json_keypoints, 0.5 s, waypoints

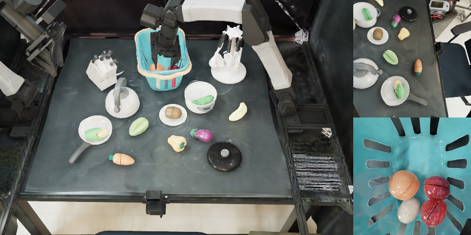R 128 -24 110, 22 17 -96, 10 -98 -15, 51. L -78 272 310, -26 -64 -73, -96 10 25, 52. Camera -828 -54 1036, 62 -1 -79, -2 -100 0
{"right": {"points": [102.3, -43.7, 225.7, 124.7, 11.4, 115.6, 131.8, -58.6, 105.0]}, "left": {"points": [-46.9, 347.8, 397.4, -112.6, 275.2, 319.3, -43.3, 267.9, 301.0]}}

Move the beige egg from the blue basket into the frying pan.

{"right": {"points": [109.9, -19.6, 145.9, 126.3, 29.7, 32.1, 126.8, -41.1, 23.7]}, "left": {"points": [-47.0, 347.9, 397.4, -112.6, 275.3, 319.2, -43.3, 268.0, 301.0]}}
